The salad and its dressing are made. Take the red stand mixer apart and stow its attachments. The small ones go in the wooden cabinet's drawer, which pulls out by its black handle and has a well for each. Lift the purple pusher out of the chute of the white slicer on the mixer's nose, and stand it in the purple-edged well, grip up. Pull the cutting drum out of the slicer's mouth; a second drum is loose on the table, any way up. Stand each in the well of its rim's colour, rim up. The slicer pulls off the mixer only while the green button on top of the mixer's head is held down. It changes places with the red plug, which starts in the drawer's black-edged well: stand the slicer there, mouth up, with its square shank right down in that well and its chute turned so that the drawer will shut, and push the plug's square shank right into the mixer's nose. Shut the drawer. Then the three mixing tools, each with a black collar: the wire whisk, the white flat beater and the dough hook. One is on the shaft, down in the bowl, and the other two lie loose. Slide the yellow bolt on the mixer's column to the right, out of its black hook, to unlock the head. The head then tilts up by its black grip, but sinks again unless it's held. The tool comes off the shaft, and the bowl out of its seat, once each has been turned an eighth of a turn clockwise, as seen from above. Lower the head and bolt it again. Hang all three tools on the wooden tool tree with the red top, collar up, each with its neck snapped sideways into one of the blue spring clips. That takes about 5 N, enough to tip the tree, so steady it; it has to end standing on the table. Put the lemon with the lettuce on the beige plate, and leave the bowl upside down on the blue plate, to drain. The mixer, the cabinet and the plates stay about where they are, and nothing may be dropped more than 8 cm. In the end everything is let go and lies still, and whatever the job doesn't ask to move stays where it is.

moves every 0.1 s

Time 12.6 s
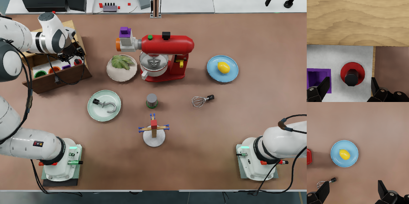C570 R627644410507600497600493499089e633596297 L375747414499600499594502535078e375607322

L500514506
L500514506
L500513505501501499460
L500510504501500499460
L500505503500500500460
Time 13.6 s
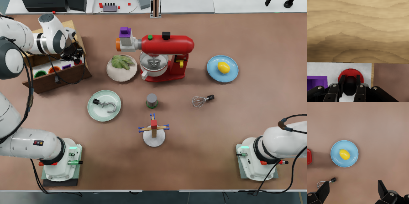C570 R627644410507600497600493499089e633596297 L375750417500600501594499534025e374608324

L501502495499500500476
L501502495
L501502495
L501502495
L501502495
L501502495
L501502495
L501502495
L501502495
L501502495
L501502495
L501502495
L501502495
L501485495
L501469495
L501449495
L501430496
L500417497
L498412498
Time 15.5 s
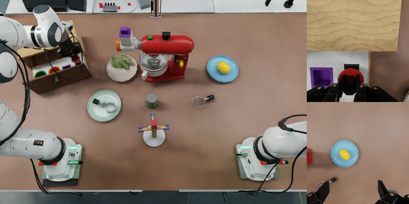C570 R627644410507600497600493499089e633596297 L376737416501600499594499534025e373604318

L488417502499501501490
L478424506496501501490
L461433519497501502490
L446440531
L436450543
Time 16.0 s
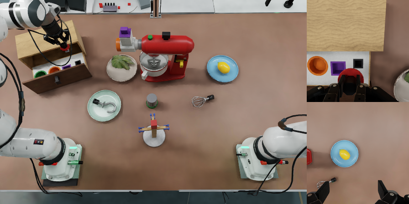C570 R627644410507600497600493499089e633596297 L368712420503600496594499533025e371601312

L431460551501499503490
L433474557502499503490
L437485561502499503490
L447495557502499502490
L455501552502499501490
